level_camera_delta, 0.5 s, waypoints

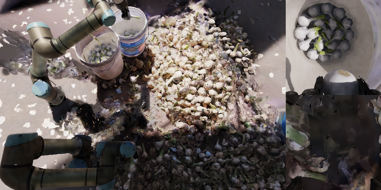R -74 1149 -47, 0 100 0, -52 0 85, 87. L -103 951 831, 24 96 14, -3 -14 99, 46. Camera 1352, 0 96 26, 100 0 0

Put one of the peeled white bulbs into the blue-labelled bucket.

R500500500500500500499 L468686518489499542460
